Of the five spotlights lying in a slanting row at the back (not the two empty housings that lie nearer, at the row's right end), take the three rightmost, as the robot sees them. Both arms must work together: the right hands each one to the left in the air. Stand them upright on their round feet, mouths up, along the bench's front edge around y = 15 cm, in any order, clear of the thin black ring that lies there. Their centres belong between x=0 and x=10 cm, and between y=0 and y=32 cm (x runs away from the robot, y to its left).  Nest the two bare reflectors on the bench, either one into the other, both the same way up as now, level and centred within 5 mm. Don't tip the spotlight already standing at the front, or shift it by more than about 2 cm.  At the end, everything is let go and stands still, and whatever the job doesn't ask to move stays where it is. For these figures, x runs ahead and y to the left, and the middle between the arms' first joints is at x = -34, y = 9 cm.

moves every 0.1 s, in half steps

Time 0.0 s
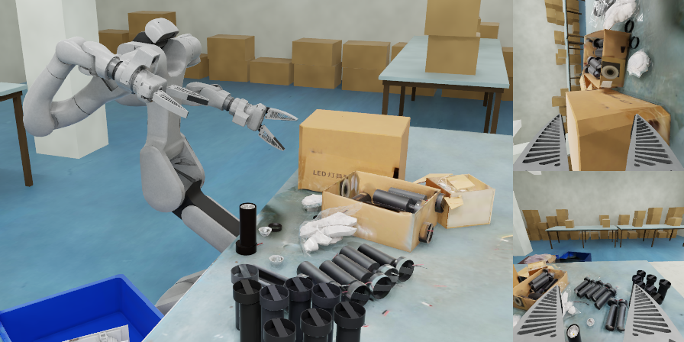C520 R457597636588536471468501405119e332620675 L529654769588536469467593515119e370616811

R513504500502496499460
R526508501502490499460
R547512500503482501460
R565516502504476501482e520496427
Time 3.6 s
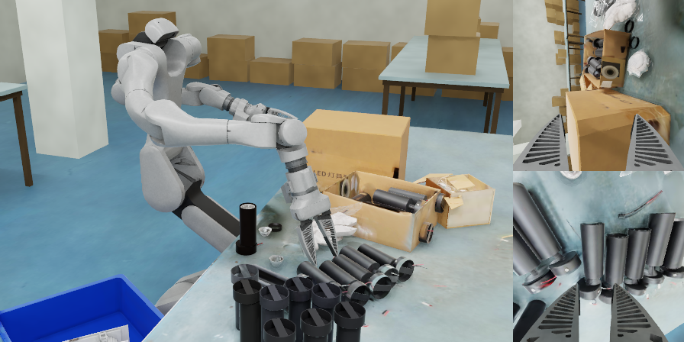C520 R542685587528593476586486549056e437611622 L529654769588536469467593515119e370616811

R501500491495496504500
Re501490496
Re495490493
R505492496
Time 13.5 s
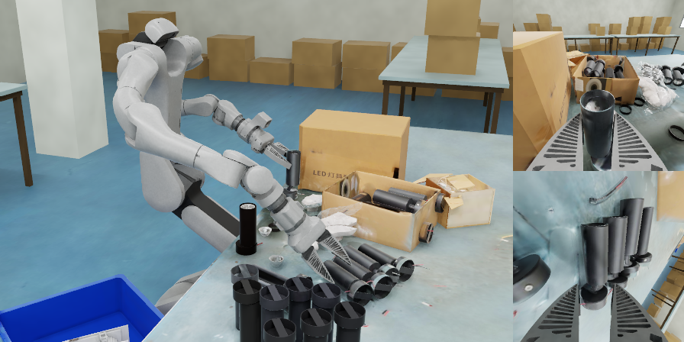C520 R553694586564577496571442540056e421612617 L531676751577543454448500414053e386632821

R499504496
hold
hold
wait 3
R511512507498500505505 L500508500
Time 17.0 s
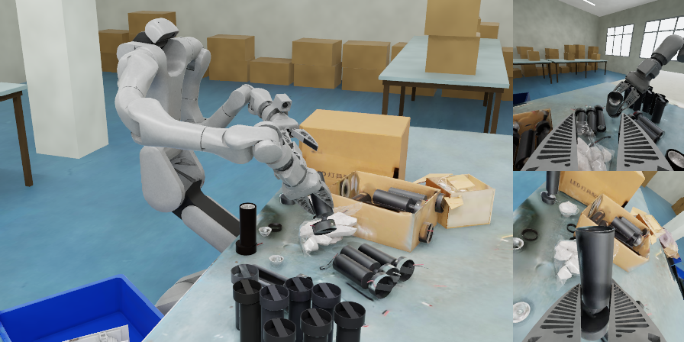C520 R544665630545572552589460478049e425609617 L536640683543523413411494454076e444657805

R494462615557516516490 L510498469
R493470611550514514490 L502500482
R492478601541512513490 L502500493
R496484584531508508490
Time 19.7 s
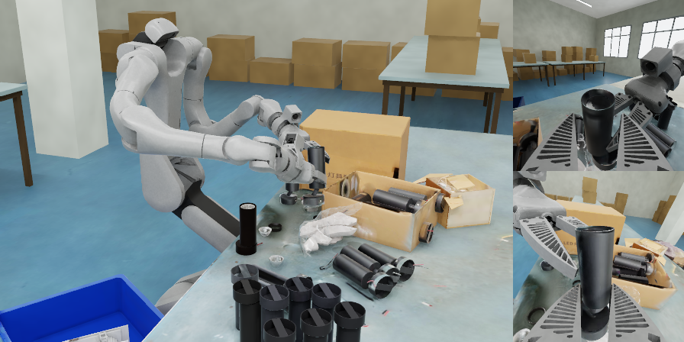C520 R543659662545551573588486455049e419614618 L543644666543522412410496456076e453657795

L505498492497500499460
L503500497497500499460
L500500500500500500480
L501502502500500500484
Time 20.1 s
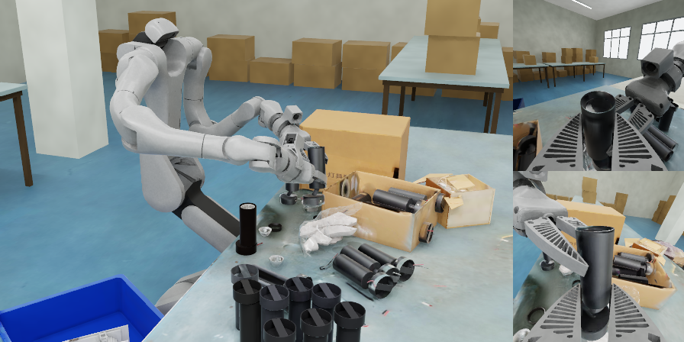C520 R543659661546551573588485455049e419614618 L543644665543520412410496456053e453657795

R501502502500500500529 L501502502500500500484
R501502502500500500529 L501502502500500500484
R490490484500500500520e490484491
R478480468e483478487
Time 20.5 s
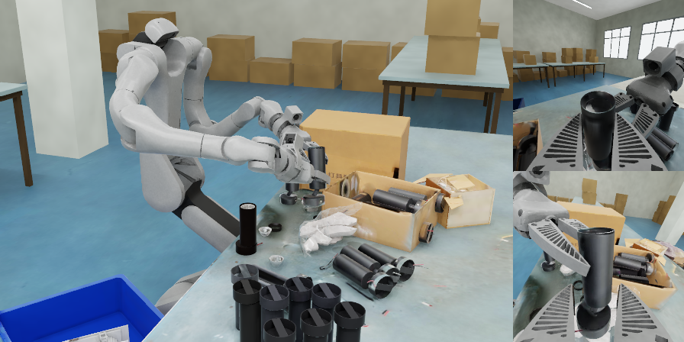C520 R541658660545550573588486455075e418613617 L544644665543521412410496456053e452657795

R482482426488498496500 L490500519501498502490
R486494397476494492500 L479502537503494503490
R507520378457490486500 L468512565506486504490
R525540374444486480500 L460522589508482504490
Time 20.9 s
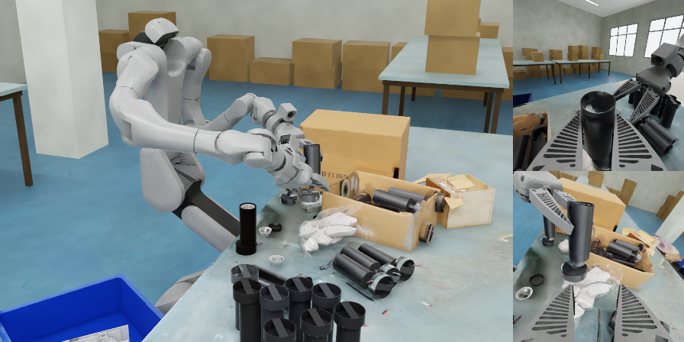C520 R540660639546563563589470465076e420609616 L540645675548524416414496449053e444657799

R534546392441484479481 L451536607510480505490
R534550405439482479481 L452548619511476507490
R537550412439482479492 L450554622512476509490e359472551
R538552416439482479500 L450556620512476509490e356456548
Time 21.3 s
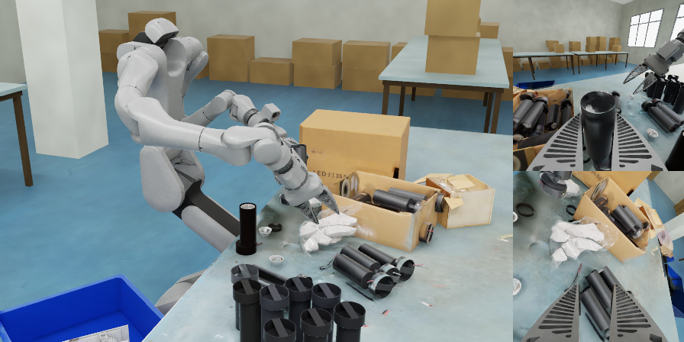C520 R548671617551578536585447494055e425609617 L531654699561532427424497435053e420653810

R539558420439482479500 L452558615509476507490
R540562422440482481500 L457564617511476507490
R540566433447484483500 L461566605509478507490
R538570442452486485500 L467562591509480507490
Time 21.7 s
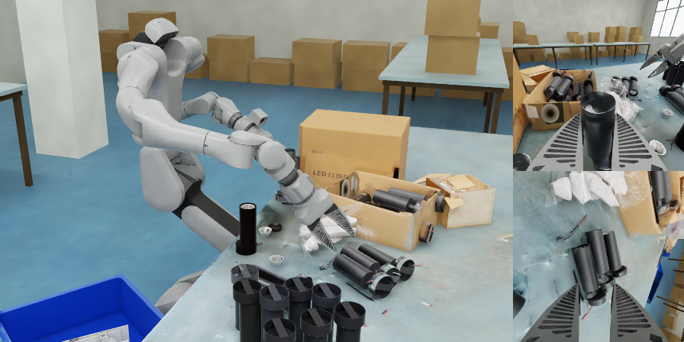C520 R557681600560579509575440528055e427610618 L524665722571539441436500423053e396640818

R532572459464490489500 L475556566506484506490
R532566470475492494500e523534523 L482550551506488504490
R521554482484496497500e523528522 L490538531503492503490
R513542506491496499500 L495528517501494502490e478488487
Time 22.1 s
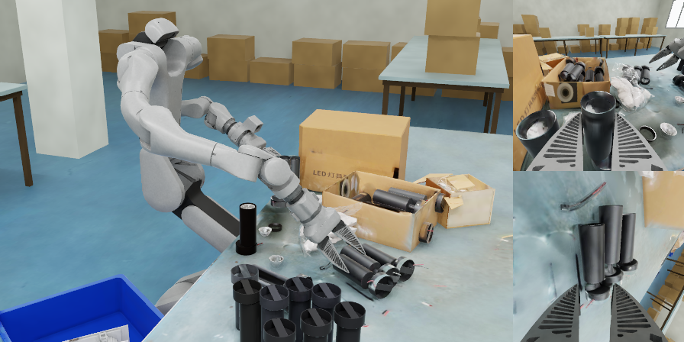C520 R564691595564577499570442541055e430615622 L522675731574543448442501418053e387633820

R503526503 L500512506e486496486
R497516499
R494512496
R494510496
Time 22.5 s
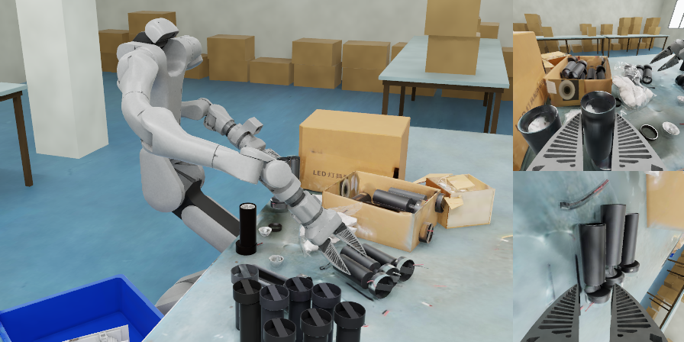C520 R564693596565576498570442542055e430616622 L522676732574543449443500418053e386632818

R495510498
R495510498
R497506499
R497504499
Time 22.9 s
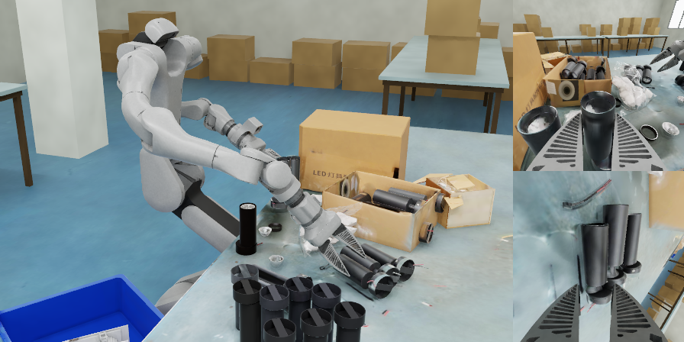C520 R564693595564577498570443543055e430616622 L522676731574543449443501418053e386632818

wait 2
R506516504 L500508500
R513528508 L500516500
R517532513 L498518501
R520530514 L500516500
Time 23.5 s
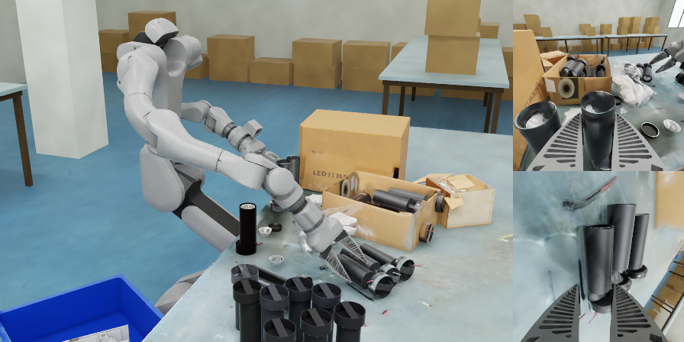C520 R566700597564577497570443543055e434618625 L522679732574543449443501418053e385632818

R519524512 L500514500
R520516510 L502512499501500502490
R517510507 L502508499
R515508507 L502508499
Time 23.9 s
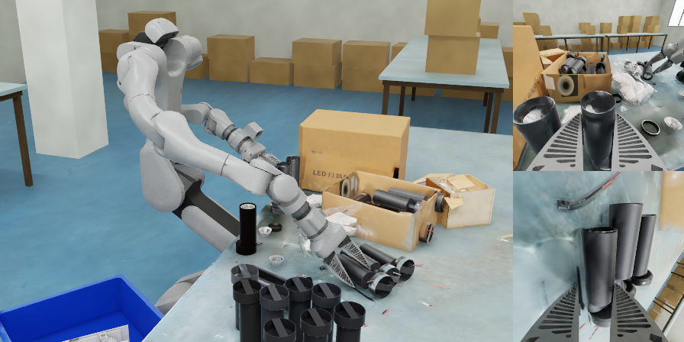C520 R568704599564577498570443543056e437620628 L522681732574544449443501418053e386633818

R512504504 L500506500500500500515
R510500503 L500502500500500500515
R504498501 L500502500500500500512
R504496501
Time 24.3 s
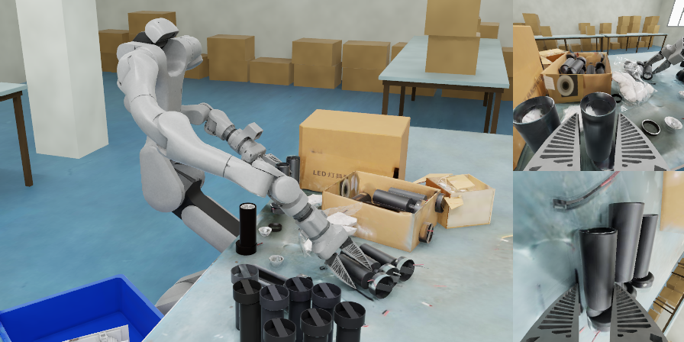C520 R569705599564577498570443543056e439620629 L522681731574543449442501418065e386633818

R504496499 L498482501
R502496499 L497460503
R503494501500502500480 L503432497
R503494501500502500480 L507414491
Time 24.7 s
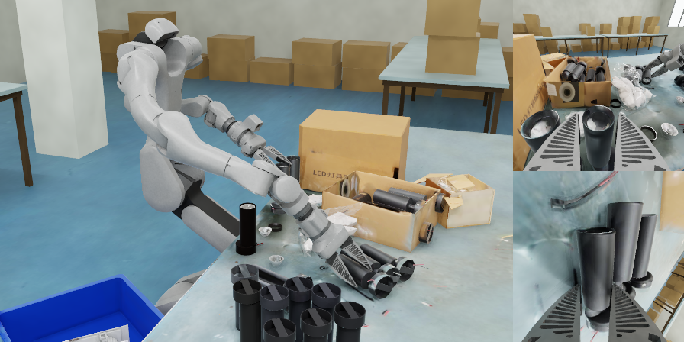C520 R570705599564577497570443543050e438620628 L522671731574544449443501418065e388635817

R491482493502500499486 L522400460495508498512
R481466488502500499487 L533398431492516496512e605588460
R464440489506502500487 L537404408489526493506e634594454
R451420494510504503490 L539406395484534491500
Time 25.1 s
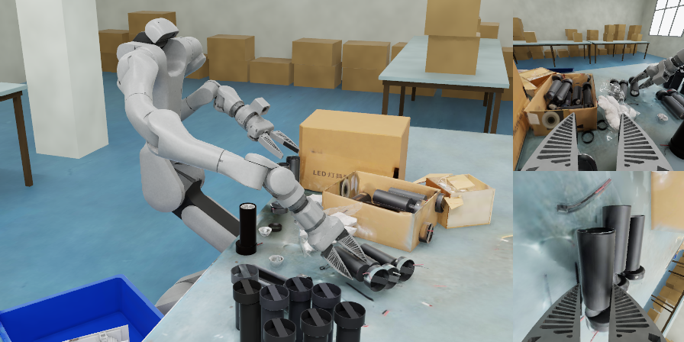C520 R565696598563577499571442540050e433617624 L527653716566539436431497427075e407648811

R444410520527508509490 L538422387483536489500
R444406550541512515490 L534432377481538490500
R452414568548512517490 L530450387484532491500
R464418577552514515490e499494496 L529458398488526491500
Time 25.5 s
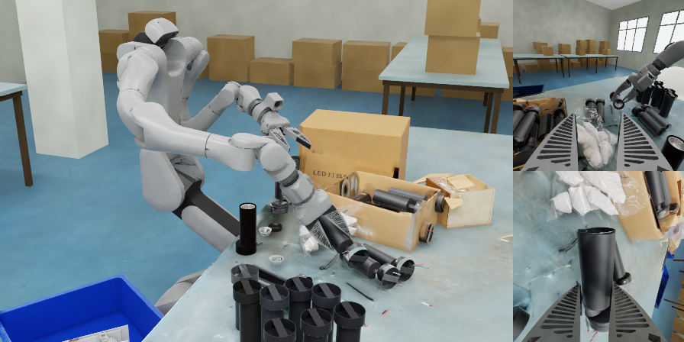C520 R554679609556581519580442515050e427612619 L533642694550527418416495446075e431657804

R470430583555514516490e503502503 L525472415492520495500
R467454592556514520490 L523482428492516496500e554506455
R471456591556514520490 L513490448495510498500e530504464
R476454594555516518490 L511496466
